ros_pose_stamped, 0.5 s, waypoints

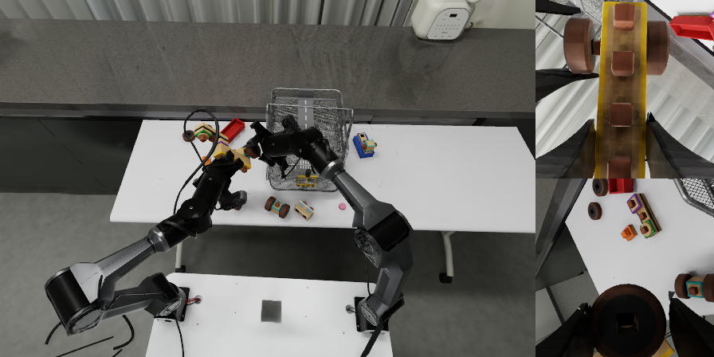R 385 62 267, 41 61 -68, -39 -56 -73, 51. L 325 140 299, 95 -12 -30, -8 81 -58, 31. Camera -130 -2 938, 52 3 -85, 5 -100 -1
right_pose: {position: {x: 0.3853, y: 0.0616, z: 0.2673}, orientation: {x: -0.876, y: 0.273, z: -0.112, w: 0.383}}
right_gripper: {position: 0.0510}
left_pose: {position: {x: 0.3249, y: 0.1402, z: 0.2990}, orientation: {x: -0.209, y: 0.779, z: -0.224, w: 0.547}}
left_gripper: {position: 0.0313}

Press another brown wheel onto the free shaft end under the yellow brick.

right_pose: {position: {x: 0.3864, y: 0.0668, z: 0.2637}, orientation: {x: -0.875, y: 0.272, z: -0.113, w: 0.384}}
right_gripper: {position: 0.0376}
left_pose: {position: {x: 0.3250, y: 0.1401, z: 0.2988}, orientation: {x: -0.209, y: 0.779, z: -0.224, w: 0.547}}
left_gripper: {position: 0.0171}
